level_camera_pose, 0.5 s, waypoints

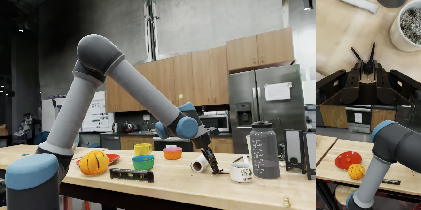R 227 249 794, 37 93 -1, -2 0 -100, 20. Camera 274, 0 -5 100, 100 8 0
R557562448537593499498500400020

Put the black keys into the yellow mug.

R557560448537593499498500400000
